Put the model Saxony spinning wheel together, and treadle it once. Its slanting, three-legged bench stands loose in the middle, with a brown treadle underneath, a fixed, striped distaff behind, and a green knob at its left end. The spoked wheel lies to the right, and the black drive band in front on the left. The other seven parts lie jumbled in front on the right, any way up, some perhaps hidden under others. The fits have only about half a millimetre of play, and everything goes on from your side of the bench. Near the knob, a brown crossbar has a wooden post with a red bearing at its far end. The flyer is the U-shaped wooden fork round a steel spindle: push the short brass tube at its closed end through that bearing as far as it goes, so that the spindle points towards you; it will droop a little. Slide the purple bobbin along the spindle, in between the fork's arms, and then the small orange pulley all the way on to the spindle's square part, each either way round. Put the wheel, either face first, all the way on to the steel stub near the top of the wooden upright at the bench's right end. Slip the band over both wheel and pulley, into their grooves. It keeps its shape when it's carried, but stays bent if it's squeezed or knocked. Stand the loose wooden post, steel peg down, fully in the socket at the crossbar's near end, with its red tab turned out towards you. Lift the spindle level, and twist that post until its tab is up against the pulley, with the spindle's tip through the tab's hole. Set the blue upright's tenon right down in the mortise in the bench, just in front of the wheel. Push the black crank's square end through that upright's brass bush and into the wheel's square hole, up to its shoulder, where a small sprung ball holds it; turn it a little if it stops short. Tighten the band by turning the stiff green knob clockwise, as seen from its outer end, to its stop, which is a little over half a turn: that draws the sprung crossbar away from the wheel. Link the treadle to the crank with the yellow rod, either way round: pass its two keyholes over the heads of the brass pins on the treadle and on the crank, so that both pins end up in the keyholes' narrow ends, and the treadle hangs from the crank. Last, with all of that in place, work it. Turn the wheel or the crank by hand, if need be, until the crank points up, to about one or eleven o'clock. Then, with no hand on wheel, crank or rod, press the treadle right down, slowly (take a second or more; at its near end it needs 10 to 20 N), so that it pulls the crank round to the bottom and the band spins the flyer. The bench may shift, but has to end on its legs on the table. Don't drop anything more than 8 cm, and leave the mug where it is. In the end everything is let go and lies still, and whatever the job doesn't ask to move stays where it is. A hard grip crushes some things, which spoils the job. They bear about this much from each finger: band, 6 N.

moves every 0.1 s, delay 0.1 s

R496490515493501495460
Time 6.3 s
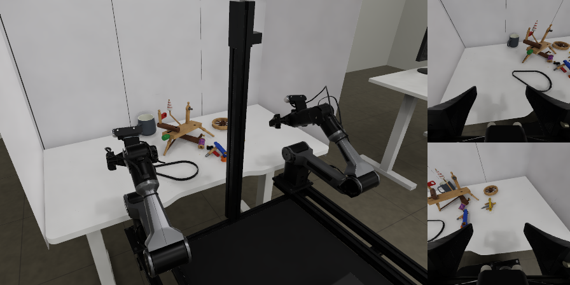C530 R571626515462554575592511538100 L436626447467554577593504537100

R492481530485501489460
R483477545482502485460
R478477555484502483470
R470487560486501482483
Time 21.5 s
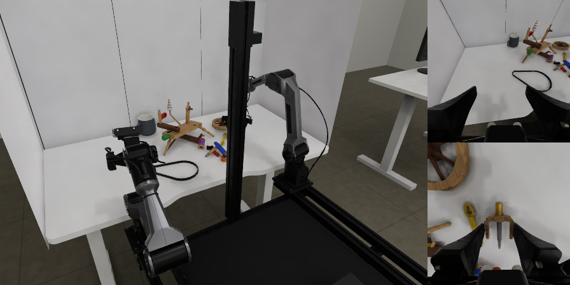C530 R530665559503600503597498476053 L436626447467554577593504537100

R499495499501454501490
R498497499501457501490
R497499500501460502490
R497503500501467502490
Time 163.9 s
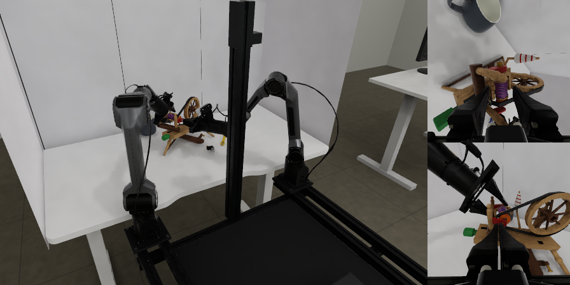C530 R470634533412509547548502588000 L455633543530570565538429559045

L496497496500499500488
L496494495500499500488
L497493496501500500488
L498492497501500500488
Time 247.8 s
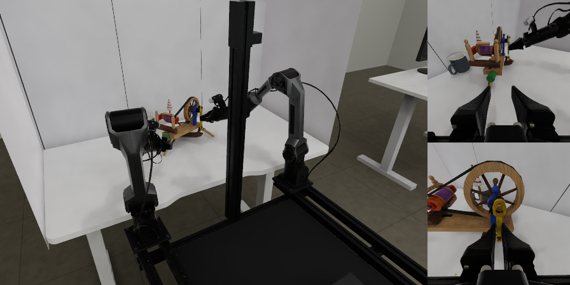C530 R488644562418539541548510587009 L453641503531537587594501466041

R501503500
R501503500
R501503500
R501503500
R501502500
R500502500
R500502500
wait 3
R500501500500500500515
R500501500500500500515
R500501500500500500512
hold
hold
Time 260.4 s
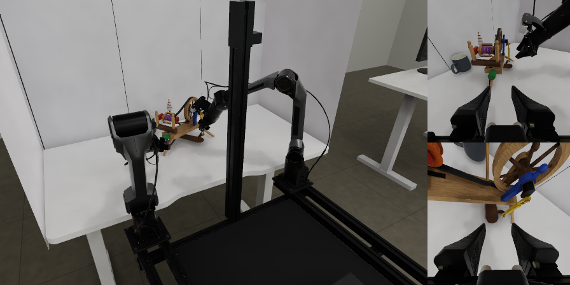C530 R492646545468577555555468577049 L452640500531537587594501466041

R501489492
R500492493
R499494494
R498496495
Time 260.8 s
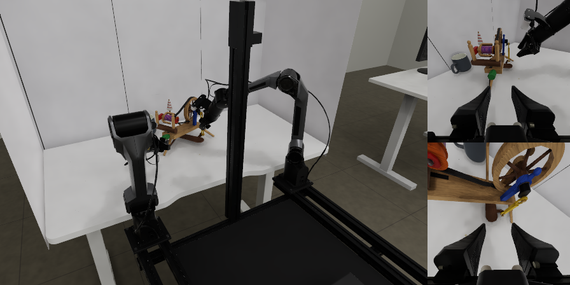C530 R492643544468577555555468577049 L452640500531537587594501466041

R498496495
R498496495
R499496496
R499497497
R499498498
hold
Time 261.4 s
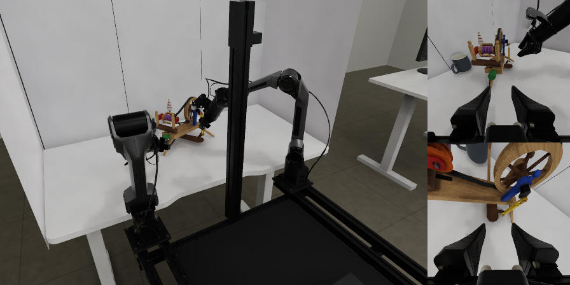C530 R492642543467577554554468578049 L452640500531537588594501466041

hold
hold
hold
hold
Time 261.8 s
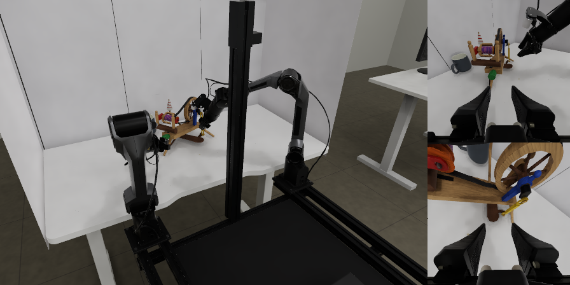C530 R492642543467577554554468578049 L452640500531537588594501466041

hold
hold
hold
hold
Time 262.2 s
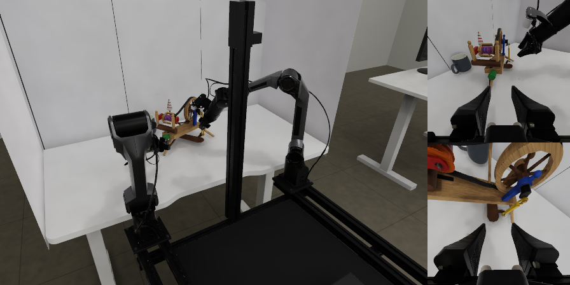C530 R492642543467577554554468578049 L452640500531537588594501466041

hold
hold
hold
hold
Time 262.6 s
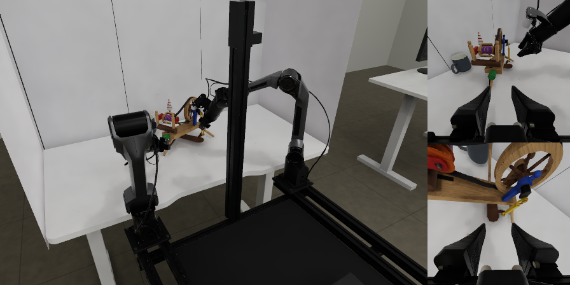C530 R492642543467577554554468578049 L452640500531537588594501466041

done
